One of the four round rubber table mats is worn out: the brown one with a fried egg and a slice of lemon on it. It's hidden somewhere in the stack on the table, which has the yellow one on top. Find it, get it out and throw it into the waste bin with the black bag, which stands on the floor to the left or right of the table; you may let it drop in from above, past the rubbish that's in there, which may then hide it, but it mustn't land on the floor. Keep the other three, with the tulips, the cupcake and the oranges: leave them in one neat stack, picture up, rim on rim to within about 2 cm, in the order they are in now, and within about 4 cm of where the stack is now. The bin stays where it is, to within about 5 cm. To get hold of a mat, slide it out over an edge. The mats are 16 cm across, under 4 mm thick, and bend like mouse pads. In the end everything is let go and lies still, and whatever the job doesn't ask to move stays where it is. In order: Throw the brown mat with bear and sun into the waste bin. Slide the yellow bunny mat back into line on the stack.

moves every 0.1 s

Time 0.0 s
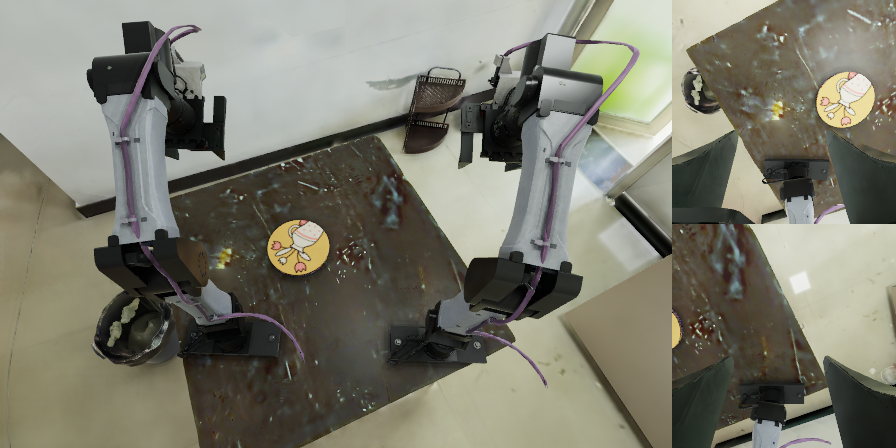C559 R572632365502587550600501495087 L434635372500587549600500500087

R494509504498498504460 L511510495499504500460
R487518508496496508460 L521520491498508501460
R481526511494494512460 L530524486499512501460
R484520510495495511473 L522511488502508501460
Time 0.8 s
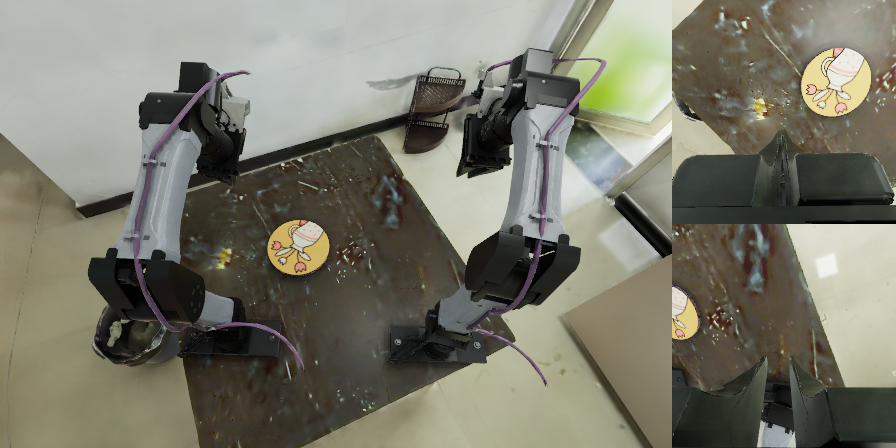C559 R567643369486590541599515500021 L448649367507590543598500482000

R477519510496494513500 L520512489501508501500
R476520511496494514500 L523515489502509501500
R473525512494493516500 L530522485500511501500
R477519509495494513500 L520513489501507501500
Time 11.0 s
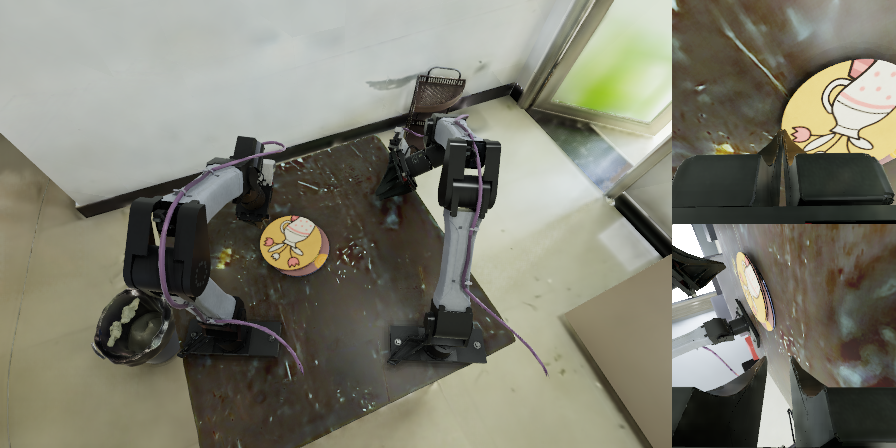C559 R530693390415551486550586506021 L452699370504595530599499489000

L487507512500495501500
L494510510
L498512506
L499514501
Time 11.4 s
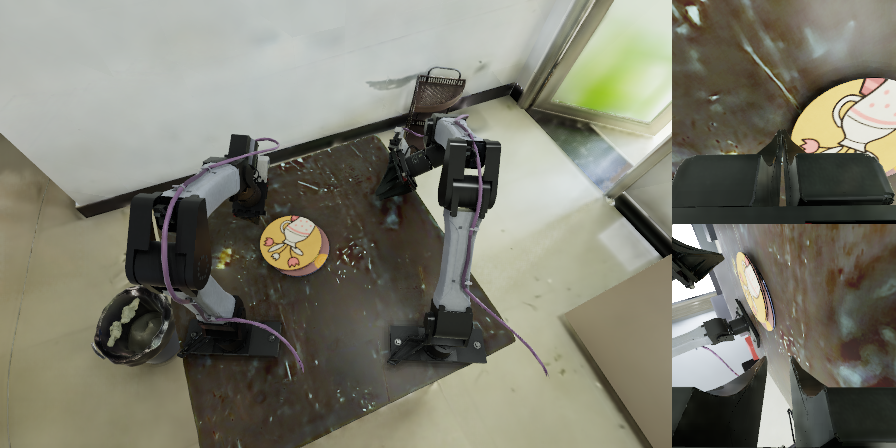C559 R530693390415551486550586506021 L450700374503594533600499492000

L498516498497499502500
L498519496496499502500
L498518494495499502500
L498517494495499502500
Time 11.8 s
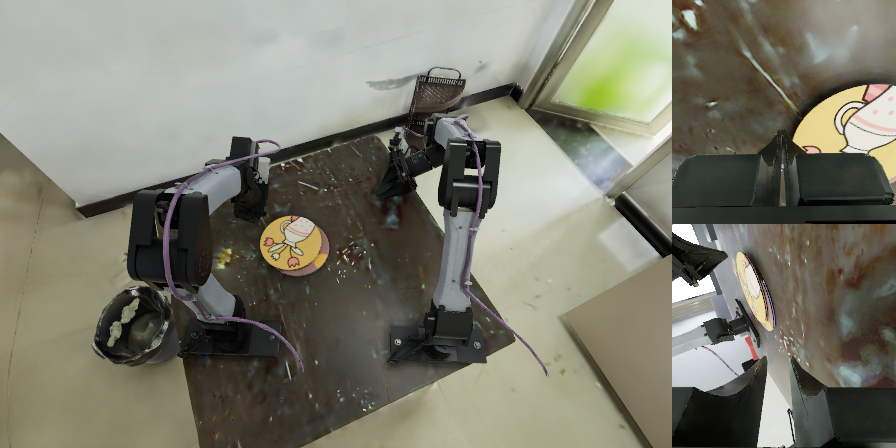C559 R530693390415551486550586506021 L450702375503594533600499492000

L498516494496500501500
L498515495496500501500
L498514494496499502500
L498512495496499502500
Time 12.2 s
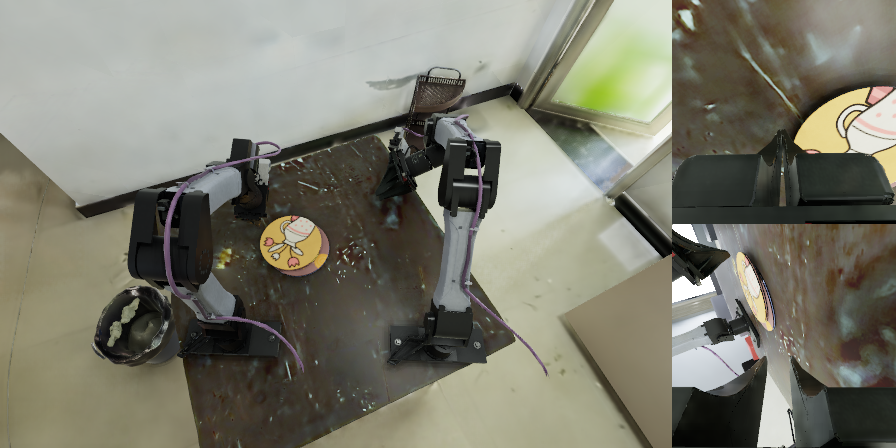C559 R530693390415551486550586506021 L450703375503594533600499492000

L498511494496499502500
L499511494496499501500
L499511495496499501500
L499509496497499501500
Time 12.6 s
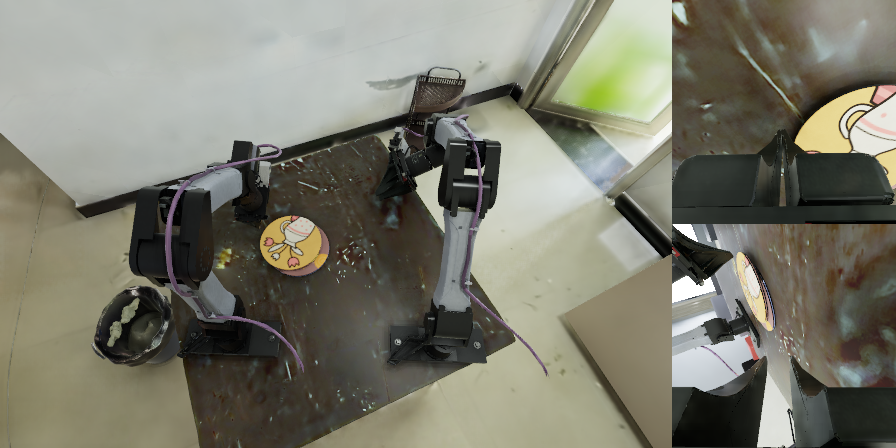C559 R530693390415551486550586506021 L450705374503595531600499492000

L499505498
L500501499
hold
hold
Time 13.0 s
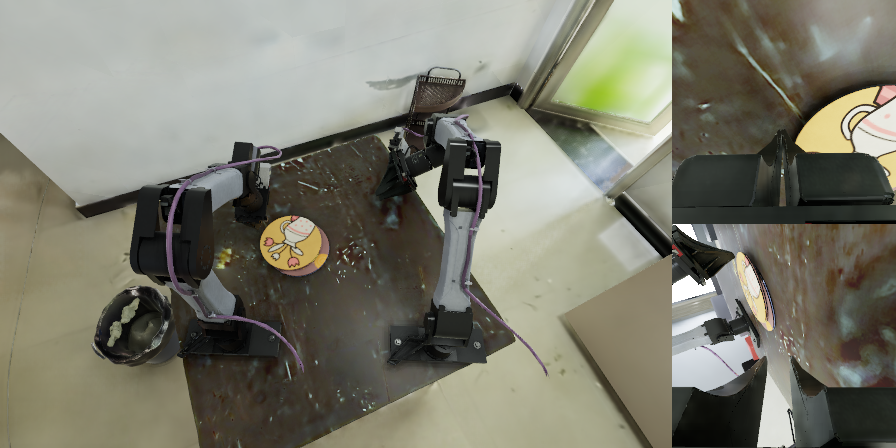C559 R530693390415551486550586506021 L450706373503595530600499492000

L508500499500503501500
L518500498500507500500
L516500498500507500500
L517500497500507500500
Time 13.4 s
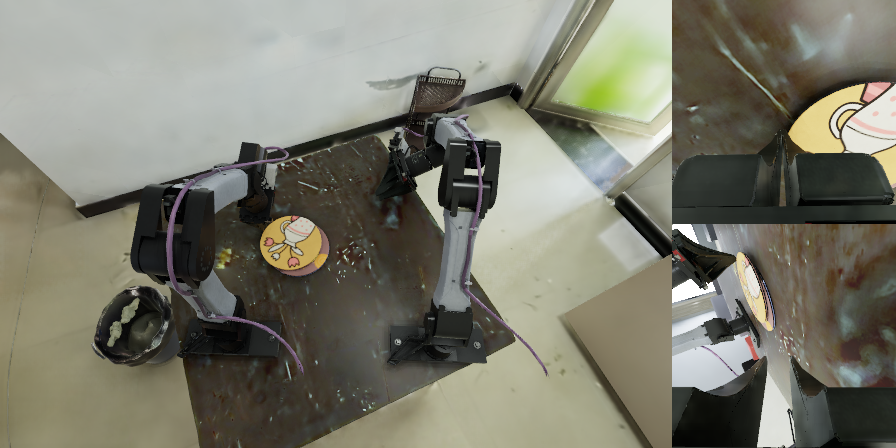C559 R530693390415551486550586506021 L453706373504595530599500488000

L517500497500507500500
L520500496500508500500
L514500497499506500500
L512500497499505499500
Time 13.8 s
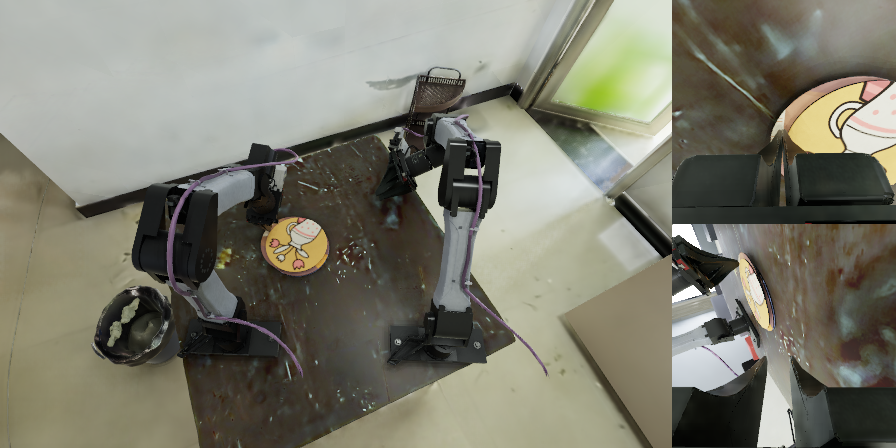C559 R530693390415551486550586506021 L457706372505595530598501483000

L511500497500505499500
L513500497500506499500
L514500496500506499500
L515500496499506499500
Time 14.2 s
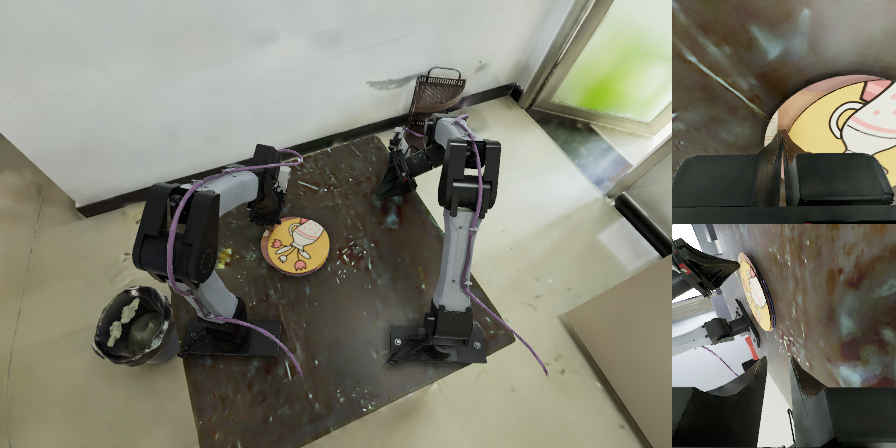C559 R530693390415551486550586506021 L459706372505595530598502479000

L514500496499506499500
L511500497499504499500
L508499498499503499500
L507499498499503498500
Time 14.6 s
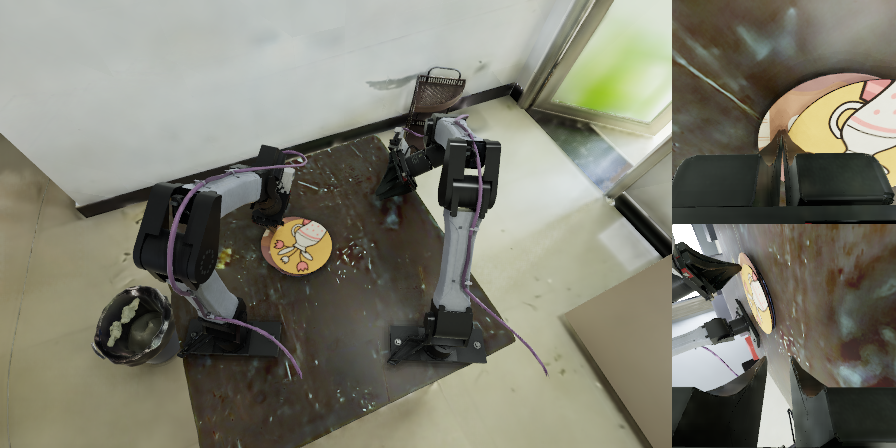C559 R530693390415551486550586506021 L461706371505595530597502477000

L506499498499502498500
L506499498499502498500
L506499498499503498500
L506499499
L506499499
L505499499
L504499500
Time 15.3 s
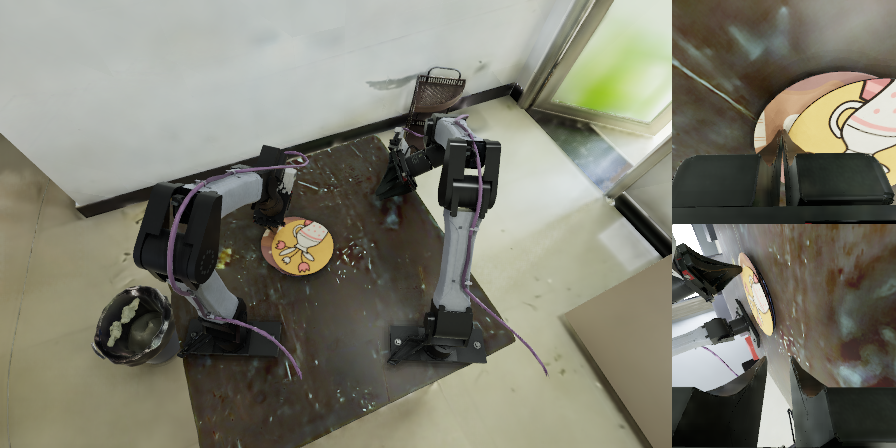C559 R530693390415551486550586506021 L462706371507596529597501476000

L502499501
L501499502
L500499502
L500498502
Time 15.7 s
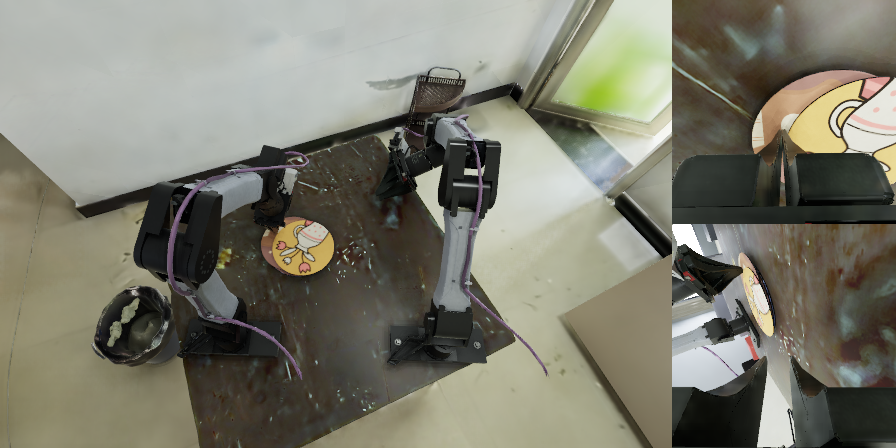C559 R530693390415551486550586506021 L462706371507596528597500475000

L500499502
L500499502
L500499502
L500499502
L500499502
L499499502
L495487503
L492475503
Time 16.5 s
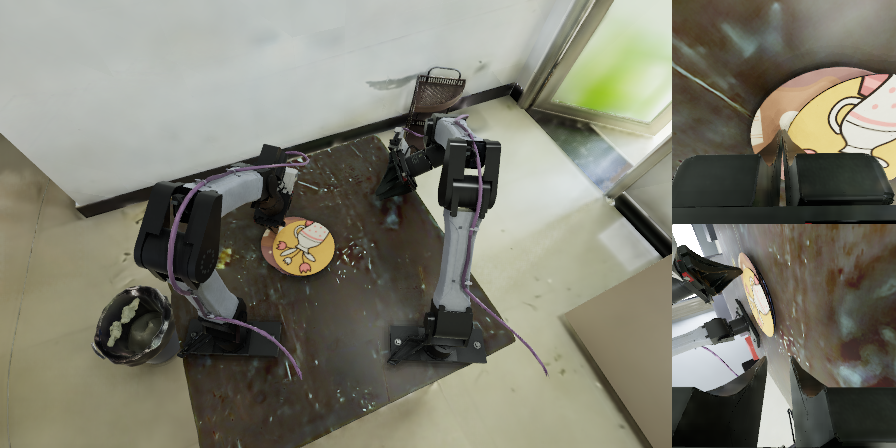C559 R530693390415551486550586506021 L463705370508596526597499474000

L489476504500498493521
L486481505499496486521
L485487502497495480516
L489489500496497477500
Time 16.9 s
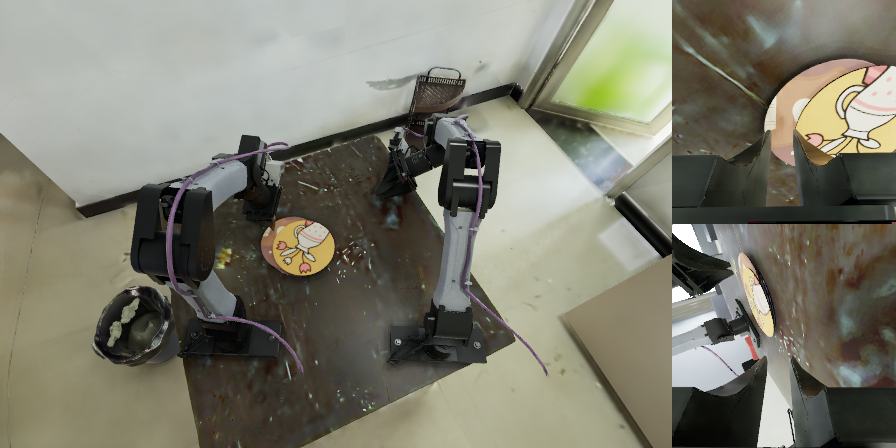C559 R530693390415551486550586506021 L458701370519596522597485480021

R490502491499505494479 L492490499495499476500
R479504481498510488479 L493492499495499475500
R470498467493514483492 L493494499495499475500
R465488463491516481500 L493494498495499475500
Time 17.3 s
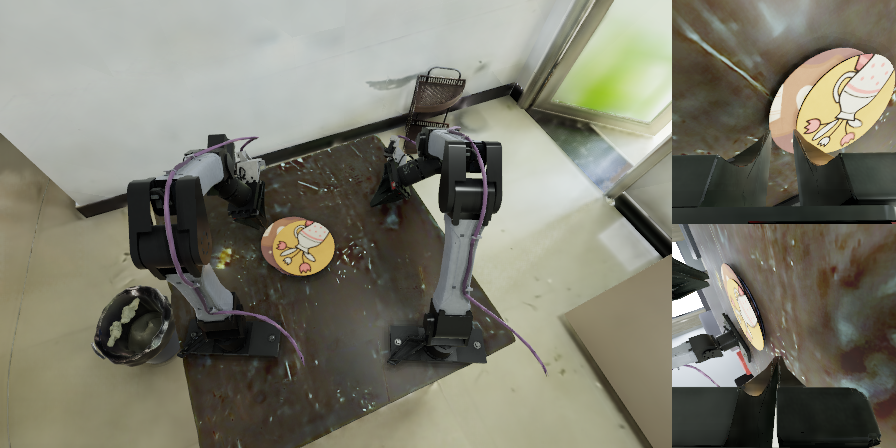C559 R524697385420560495560580505000 L454699369541590516591461488021

R467489463490518481500 L493493499495499474500
R470497463488520480500 L493492500496498474500
R472503464488521479500 L492492501497498474500
R472505465490522478500 L492491502498498475500
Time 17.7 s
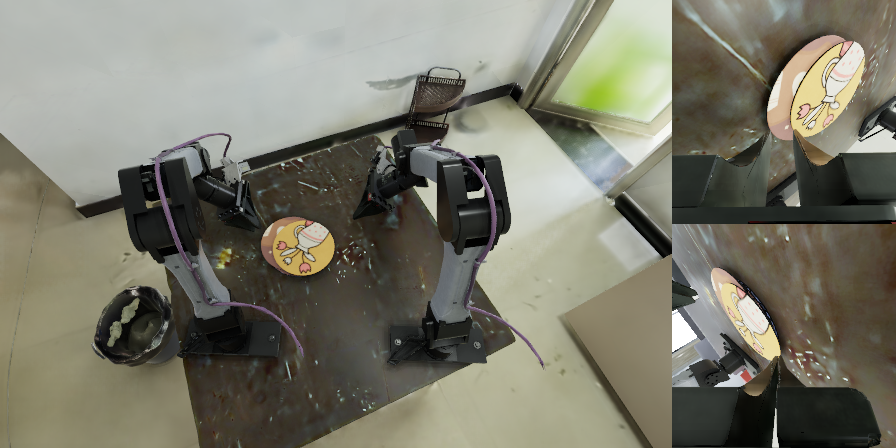C559 R514696375431572501572569493000 L451698368560580509580440496021

R474504468493522478500 L491492502498497475500
R476505469494523478500 L490492502499497475500
R477506472495523477500 L489493502499496476500
R479507473496523477500 L488494503500496477500
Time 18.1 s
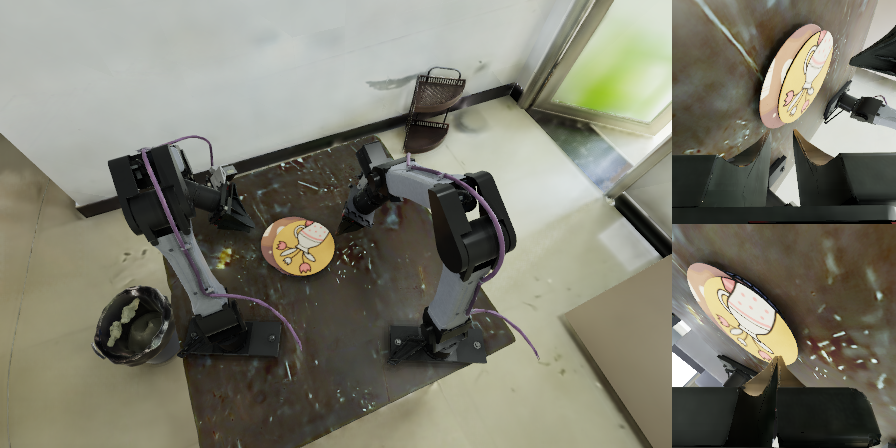C559 R501697362451587505583549475000 L448695367580560505559420508021

R489505484499519483500 L491496504503497484500
R493504486500518485500 L496509505506498491500
R494503488501516486500 L500517504506499496500
R491502485501514486500 L502522502504499498500
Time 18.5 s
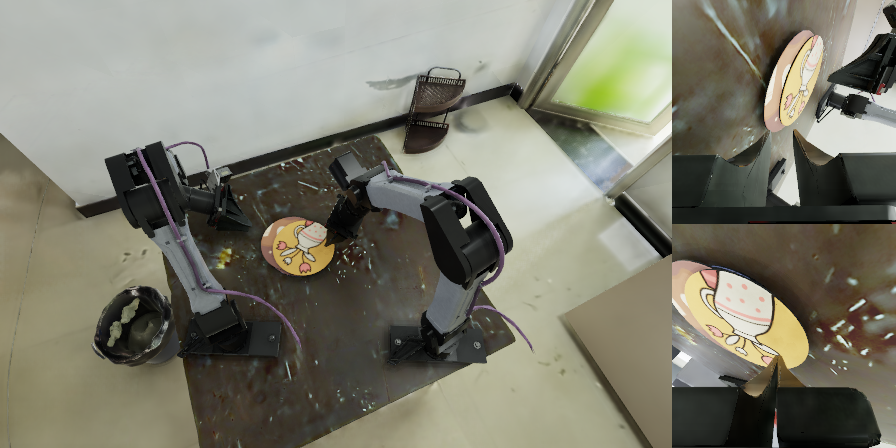C559 R496699357464593508585536463000 L446697368585552507552415506021

R493500490502511489500 L503519498
R498500499504509493500 L506515494499499497500
R500501505505506497500 L507513493498499497500
R501502506505504498500 L509512493498499497500
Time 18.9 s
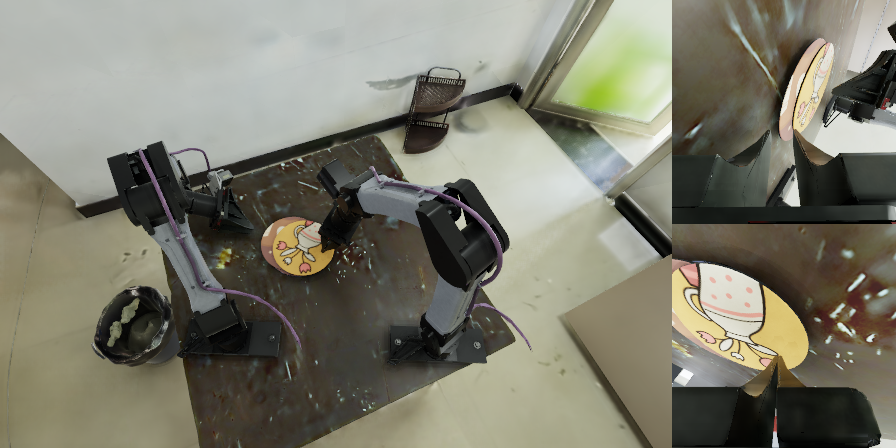C559 R495700353472596509585529455000 L446703370585552509552415504021

R501502503504502498500 L508509493497499497500
R502505500503501498500 L507508493497499497500
R502507500503500498500 L506510493497499498500
R503507498503500498500 L506509493497499498500
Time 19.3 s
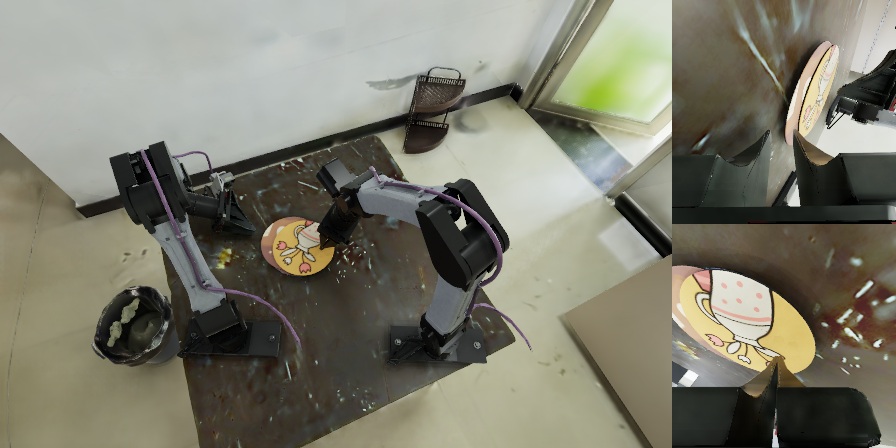C559 R494700355471595512584531455000 L447705370585552510552415503021

R505508496502500497500 L506509492496499497500
R505507496501500497500 L505509492496499497500
R504505497501500497500 L505508492497499498500
R503505497502500497500 L505505493497499498500
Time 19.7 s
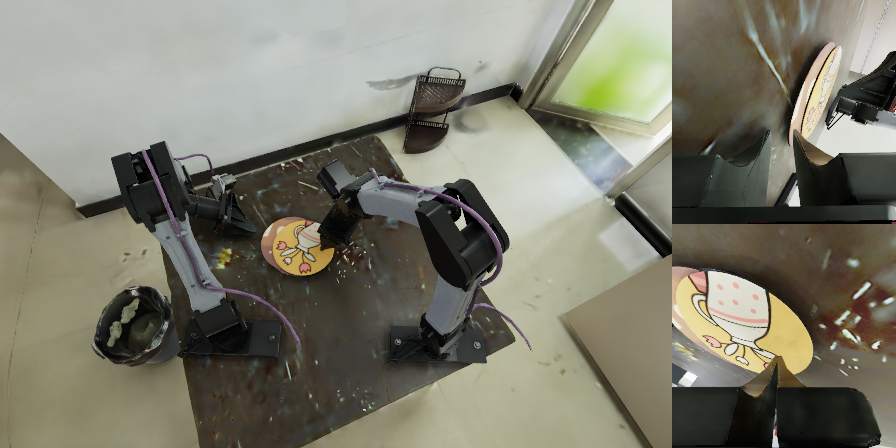C559 R494701354471595512584531455000 L447707370585551509551414504021

R503505498502500497500 L504504492497499498500
R503504498 L504504492497499499500
R502502499 L504505493
L504504492
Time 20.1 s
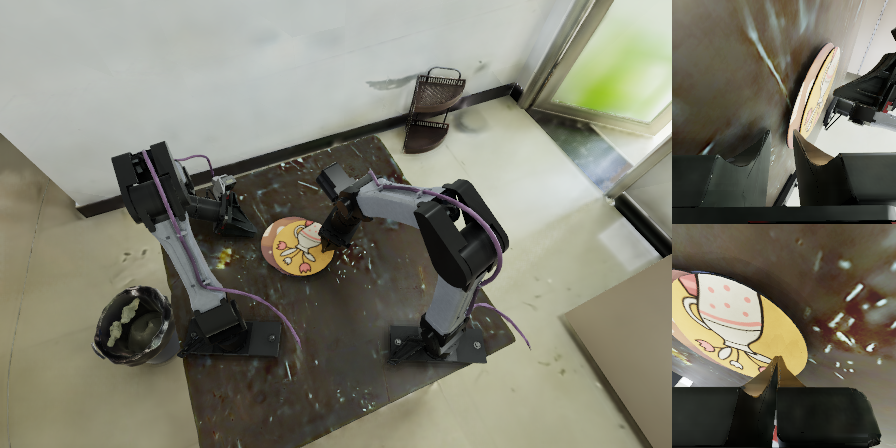C559 R495702354474596512585529455000 L448707369586550510550413506021

L502504493
L501504494
R500498500 L500504495
R500498500 L499504495
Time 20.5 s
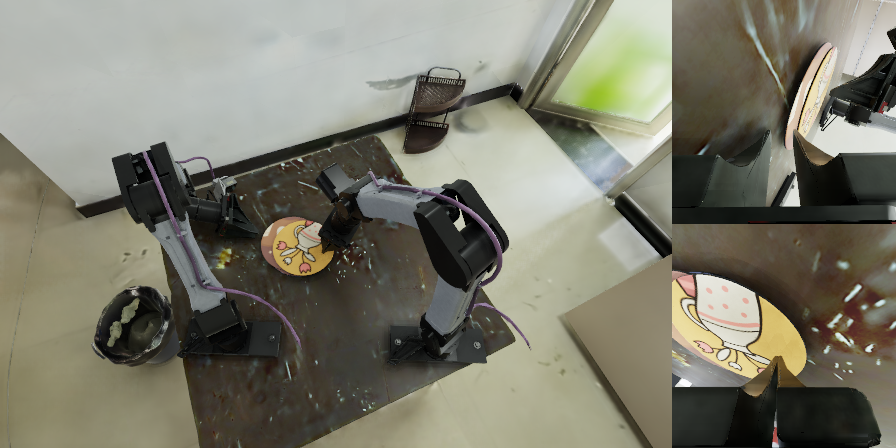C559 R495703354475596513585528455000 L449707369587549510548413507021

R499497500 L499504496
R499497500 L499504496
R499497500 L498503496
R499497501 L498503497
R499498501 L499503497
L498503497
L498503497
L498503497
L498503497
L498503497
L498503497
L498503497
L506502498
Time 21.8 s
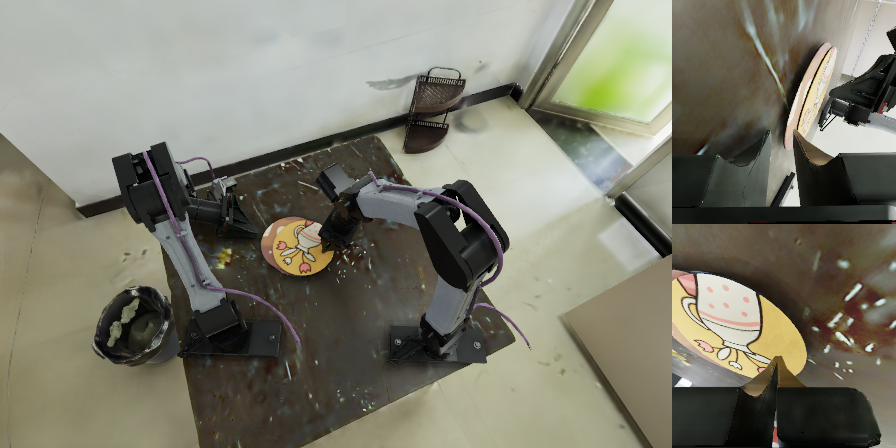C559 R495702354474596513585529455000 L449707369587548511548412508021

L513502498
L519502499
L523501500
L524501501
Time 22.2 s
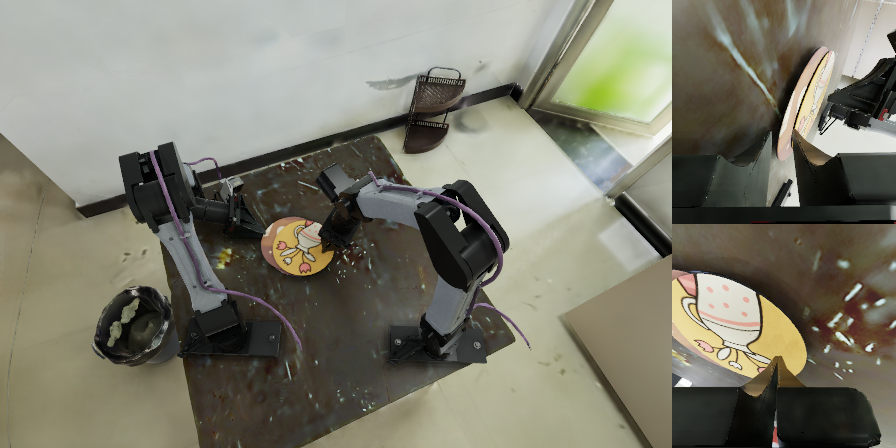C559 R495702354474596513585529455000 L454707369587549511548413507020

L522501501
L516501500
L509501499
L505501499
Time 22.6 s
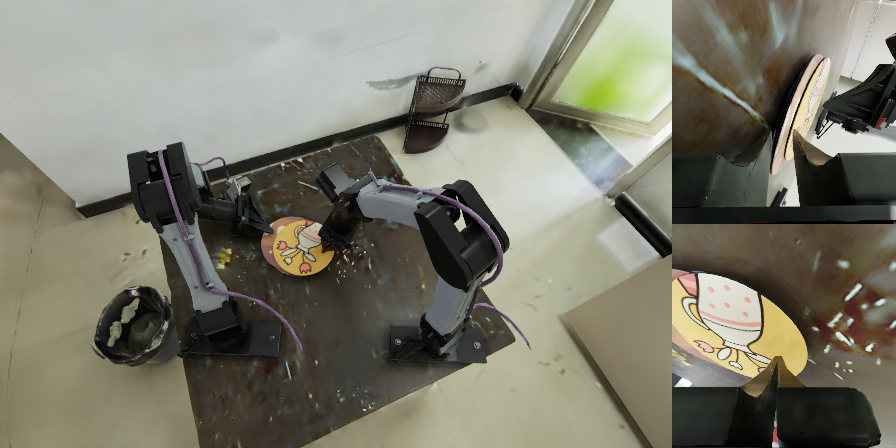C559 R495702354474596513585529455000 L458707369587549511548413508020

R500502500 L503497499500502501480
R500505500 L503493499501502501480
R500507500 L502489501501502501489
R502510498 L501488501502502502491
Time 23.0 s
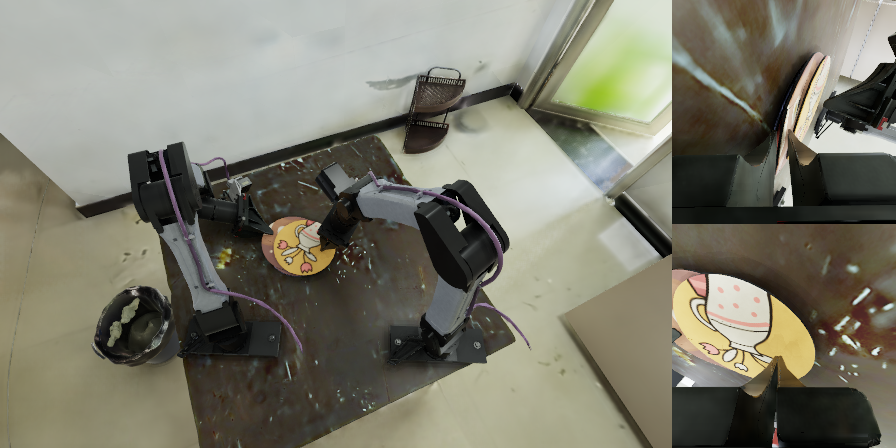C559 R494702355473595515584531456000 L459706369587549510548413509010

R503513496 L501489502502502502491
R505517494497500498500 L501491502502502502492
R506518492496500497500 L500492502
R507519491495500497500 L501492502
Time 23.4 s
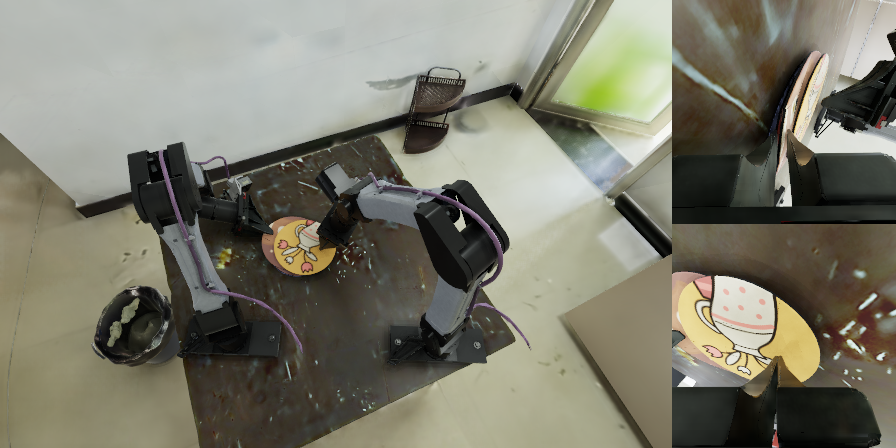C559 R493702356471594517584533456000 L459706369587549510548413509009

R506518492496500497500 L500492503
R507518492495500497500 L500492502
R507518492495500496500 L500494503
R507517492495500496500 L499498504503501502500
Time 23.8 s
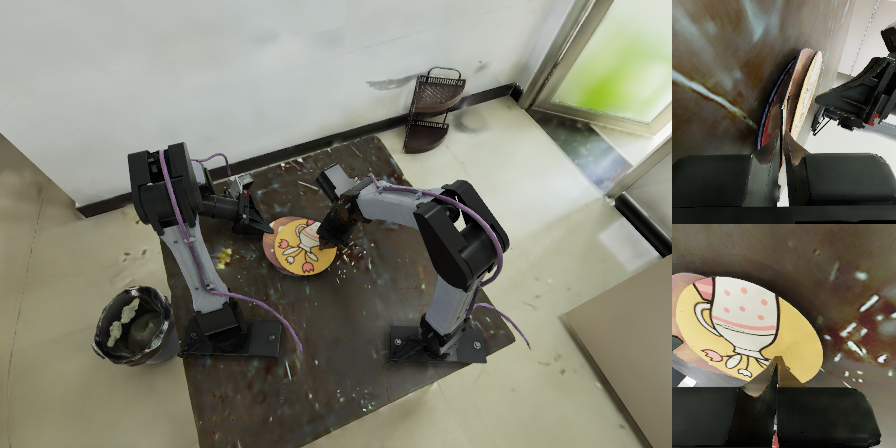C559 R493703356471594517584533456000 L460704368587549509548413508004

R507517492495500496500 L497501504
R507516492495500496500 L497501503
R506514493496500497500 L497501503
R504508496 L497501503
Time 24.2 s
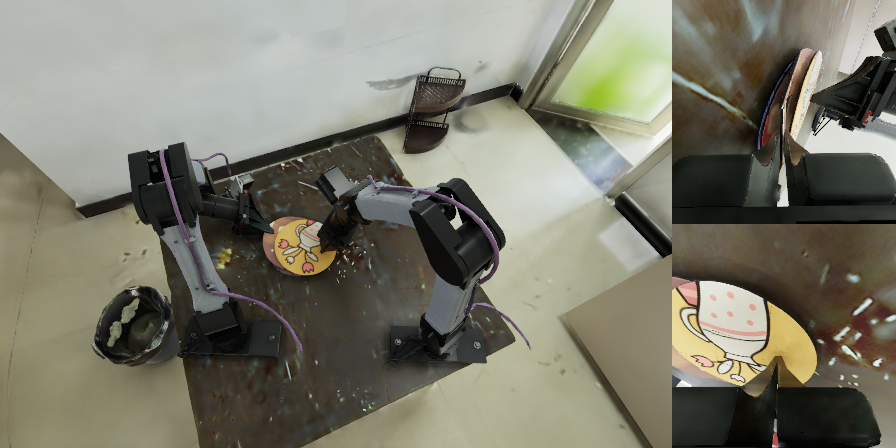C559 R494705355473595515584531456000 L460704368587549508548413508003

R504507496 L497501503
R504507496 L497501502
R504506496 L497501502
R504506496 L497501502
R504506496 L498500502
R504506496 L498500502
R503505496 L498500502
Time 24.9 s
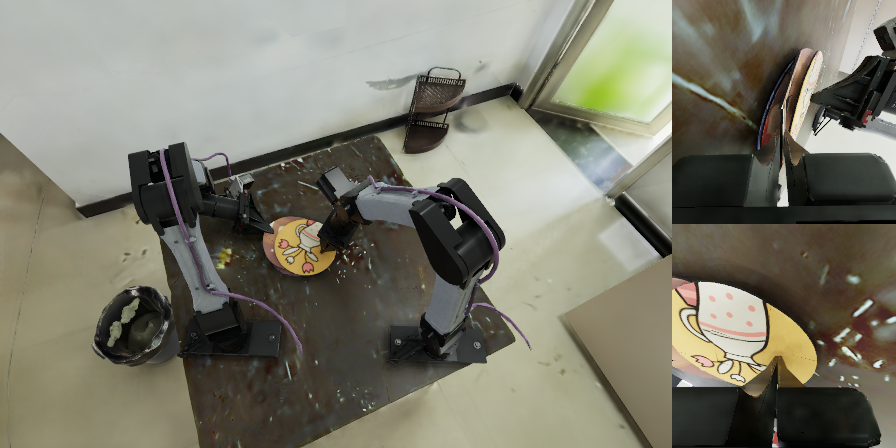C559 R494705355472595515584531455000 L460704368587549508549413508003

R503505496 L499500502
R503505496 L499500502
R503505496 L499500502
R503505496 L499501502
R503505496 L499500502
R503505496 L498500502
R503505496 L498500502
R503505496 L488501506
R503505496 L477501510
R504505496 L464502515501496500498
R506505497500500497500 L454504519502492499499
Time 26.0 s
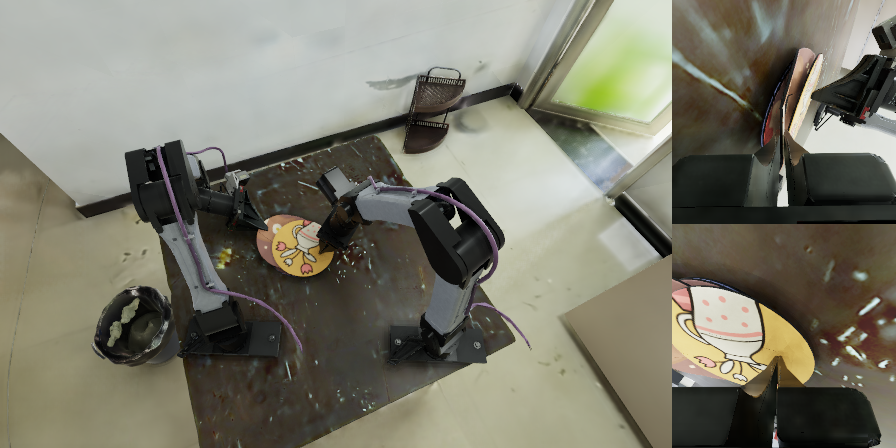C559 R493706354470595513583532455000 L454703371586551506551414508003

R506504499500500496500 L455505518503490498499
R505503500501500497500 L457505518503490498498
R505502500501500497500 L465501514500490494499
R505502500501500497500 L470501513499491493499
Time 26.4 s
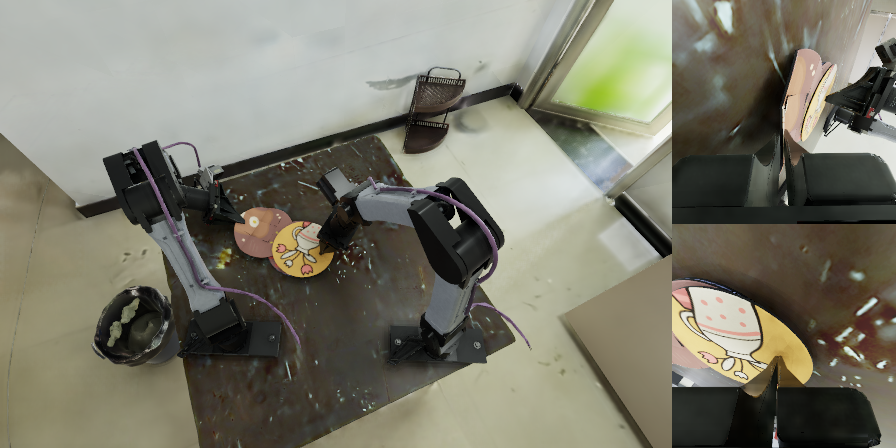C559 R493706354470595513583532455000 L438704376582555515554417509003

R504502500501500497500 L468498514499489493499
R504502501501500497500 L467495515500487493499
R504502501 L471494514500487493499
R504502501 L476483511500482492499
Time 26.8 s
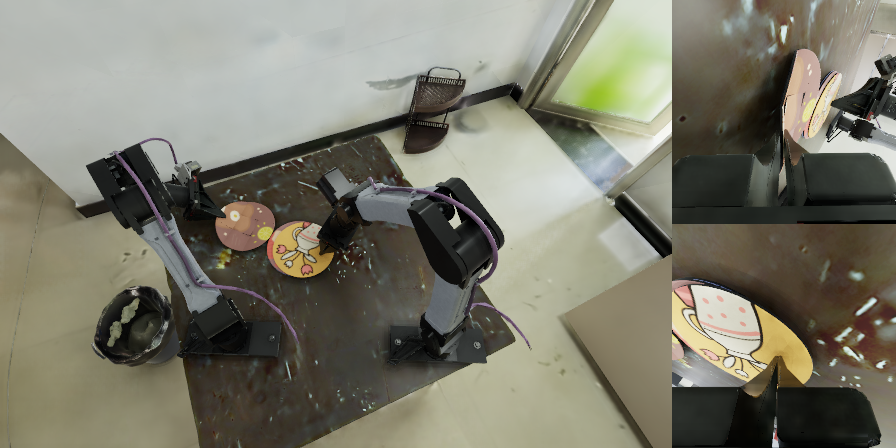C559 R493706354471595513583532455000 L425703380579558522556418512003

R504502501 L482472508499478490499
R504502501 L488468508499478488499
R504502501 L483463504499476489499
R504502501 L479463499499475489499
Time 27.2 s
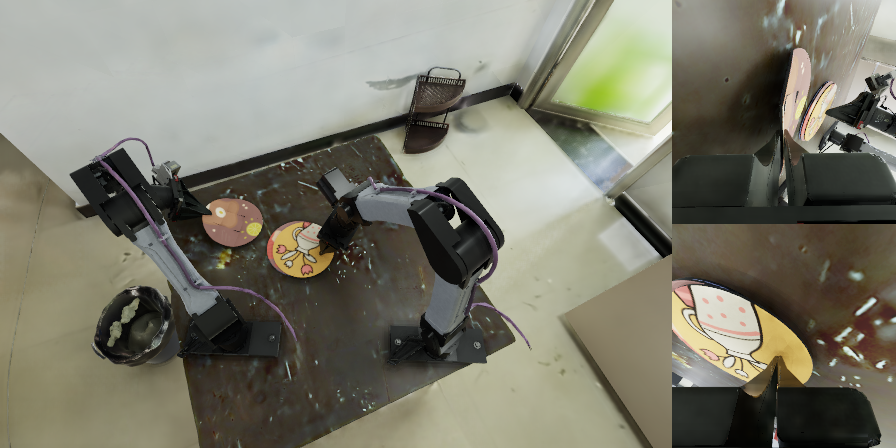C559 R493706354471595513583532455000 L418700380574559531555420521003

R504502501 L480467497499476489499
R504502501 L479471493498476488499
R504502501 L479475490498477488499
R504502501 L477477488498477489499
